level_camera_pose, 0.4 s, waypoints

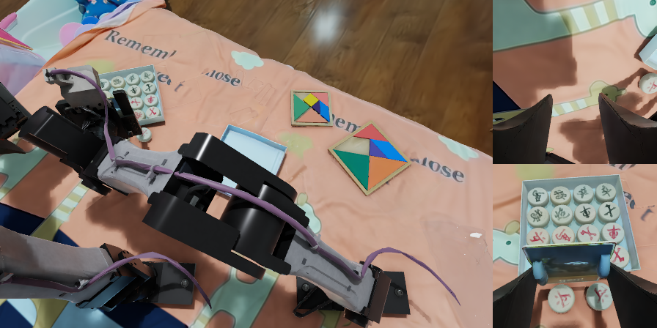R -305 494 306, -23 34 91, 97 5 23, 69. L -449 461 227, -22 95 21, 69 0 72, 47. Camera 601, -2 94 35, 100 2 0
R424623326477534591597505523069 L388615307478595521569500572047

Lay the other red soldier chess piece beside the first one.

R425624327477536591597505522064 L388615307478595522569500572047
